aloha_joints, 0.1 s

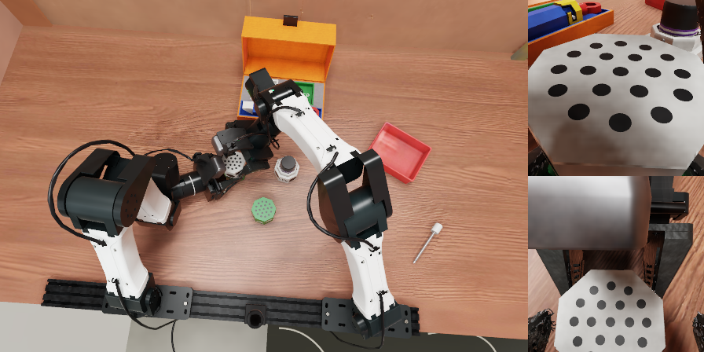R joints 32 133 110 -64 -40 -89, 341 79 75, -29 56 -77, 86 50 4, 86. L joints -5 122 24 72 51 21, 330 86 25, 49 -83 -27, -86 -51 0, 60. Camera 56 -8 814, 32 2 -95, 7 -100 1
[-0.090, 2.127, 0.411, 1.250, 0.898, 0.361, 0.63, 0.556, 2.324, 1.927, -1.120, -0.690, -1.554, 0.91]

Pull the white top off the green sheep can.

[-0.090, 2.117, 0.409, 1.223, 0.893, 0.368, 0.56, 0.565, 2.378, 1.922, -1.108, -0.700, -1.533, 0.92]
